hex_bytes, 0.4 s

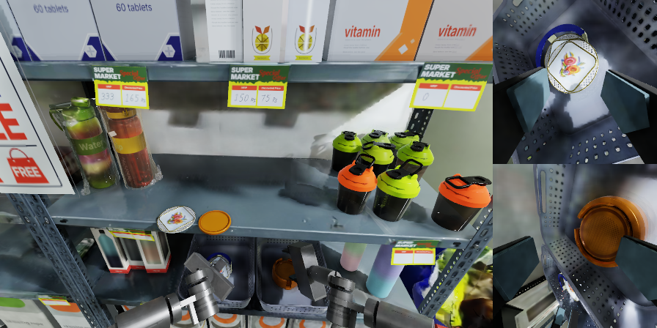R 156 718 540, -27 67 69, 24 75 -62, 82. L -106 735 507, 4 81 58, 78 34 -53, 54. Base. Camera 823, 0 50 87, 100 0 0

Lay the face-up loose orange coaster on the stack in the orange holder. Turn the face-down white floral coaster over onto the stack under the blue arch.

8087F678E83A8077F60007B28467F37DA80A59B784800800800
